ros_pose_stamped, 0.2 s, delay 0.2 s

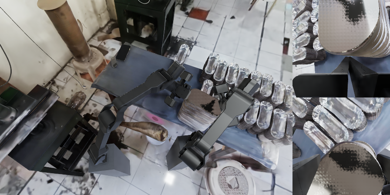R 133 -373 245, 38 -21 -90, -92 -12 -37, 86. L 239 -231 217, 5 -68 -73, -60 56 -57, 0. Camera -153 -2 915, 48 -3 -87, -10 -99 -2
right_pose: {position: {x: 0.1327, y: -0.3728, z: 0.2451}, orientation: {x: -0.716, y: 0.662, z: -0.217, w: 0.055}}
right_gripper: {position: 0.0860}
left_pose: {position: {x: 0.2388, y: -0.2314, z: 0.2174}, orientation: {x: 0.305, y: -0.878, z: 0.357, w: 0.094}}
left_gripper: {position: 0.0000}

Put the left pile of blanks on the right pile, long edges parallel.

right_pose: {position: {x: 0.1241, y: -0.3821, z: 0.2439}, orientation: {x: -0.714, y: 0.665, z: -0.213, w: 0.051}}
left_pose: {position: {x: 0.2477, y: -0.2235, z: 0.2155}, orientation: {x: 0.309, y: -0.878, z: 0.353, w: 0.095}}
